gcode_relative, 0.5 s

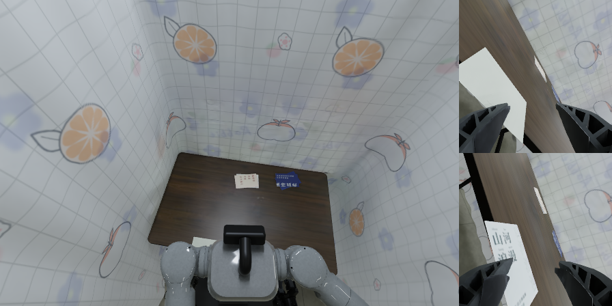R 1 -216 57, 97 14 -21, 25 -39 89, 52. L 55 176 57, 91 -38 -14, -6 -46 89, 52. Camera -98 48 1220, 56 0 -83, 3 -100 1

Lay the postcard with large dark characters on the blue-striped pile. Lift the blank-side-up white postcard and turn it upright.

T1 G91 G1 X-8.1 Y2.9 Z-39.2 A-17.6 B-4.9 C-1.9 S50.9
T2 G91 G1 X-8.1 Y3.6 Z-35.5 A-16.6 B6.5 C9.2 S50.9
